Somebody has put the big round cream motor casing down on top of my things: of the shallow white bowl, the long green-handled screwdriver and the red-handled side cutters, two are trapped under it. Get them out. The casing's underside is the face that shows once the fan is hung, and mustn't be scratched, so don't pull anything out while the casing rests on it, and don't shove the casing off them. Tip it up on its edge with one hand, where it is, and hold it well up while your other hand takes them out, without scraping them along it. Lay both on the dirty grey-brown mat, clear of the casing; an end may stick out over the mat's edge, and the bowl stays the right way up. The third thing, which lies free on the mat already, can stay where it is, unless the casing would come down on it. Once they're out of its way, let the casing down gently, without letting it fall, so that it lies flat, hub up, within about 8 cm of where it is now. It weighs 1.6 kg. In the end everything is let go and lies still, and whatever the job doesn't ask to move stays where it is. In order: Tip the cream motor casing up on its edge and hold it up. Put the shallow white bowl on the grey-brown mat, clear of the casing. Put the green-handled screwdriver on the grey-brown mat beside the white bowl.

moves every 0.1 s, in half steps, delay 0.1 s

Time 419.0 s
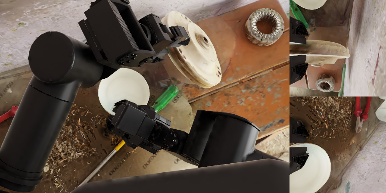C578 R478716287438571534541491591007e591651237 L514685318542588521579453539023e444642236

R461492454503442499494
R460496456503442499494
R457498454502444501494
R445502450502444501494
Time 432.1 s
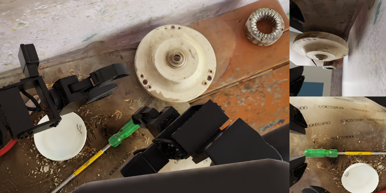C578 R500701274471595507437475573044e594639276 L488700306579547539542412520068e418640211

L494508494
L495506497
L495506497
L497506496
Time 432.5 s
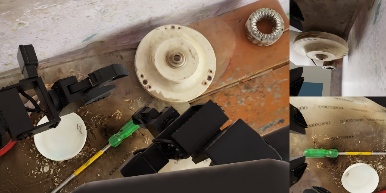C578 R500702274471595507437476573044e594640274 L487700305579547540542412521070e418640210

L499504497
hold
hold
hold
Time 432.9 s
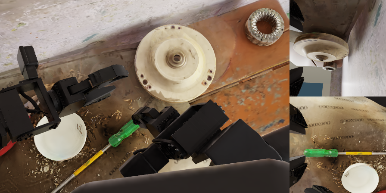C578 R500702274471595507437475573044e594640274 L487700305579547540542412521070e418640210

hold
hold
hold
hold
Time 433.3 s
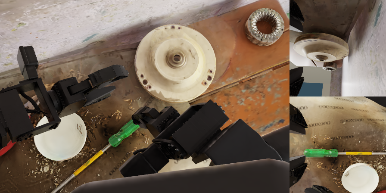C578 R500702274471595507437475573044e595640274 L487700305579547540542412521070e418640210

hold
hold
hold
hold
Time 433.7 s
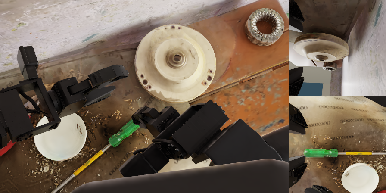C578 R500702274471595507437475573044e595640274 L487700305579547540542412521070e418640210

hold
hold
hold
hold
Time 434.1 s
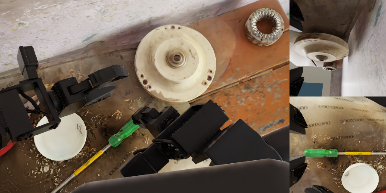C578 R500702274471595507437475573044e595640274 L487700305579547540542412521070e418640210

done
